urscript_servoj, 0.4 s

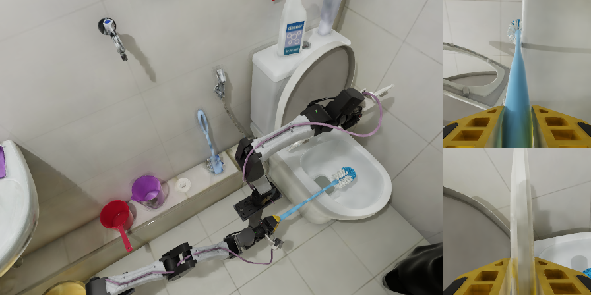R joints -99 73 86 -40 -17 15, -11 -726 633, 15 -90 -42, -94 0 -35, 15. L joints -101 193 155 39 -11 85, -104 -385 202, 1 -100 2, -8 -2 -100, 20. Camera -320 -23 1368, 48 -26 -84, -53 -85 -5
servoj([-1.7228, 1.2656, 1.5076, -0.6957, -0.2908, 0.2559]) # right
rq_move(214) # right
servoj([-1.7555, 3.3739, 2.7054, 0.6872, -0.1923, 1.4910]) # left
rq_move(200) # left

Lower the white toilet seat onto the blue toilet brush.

servoj([-1.9485, 1.2398, 1.3448, -0.5239, -0.5324, 0.2918]) # right
rq_move(232) # right
rq_move(255) # left
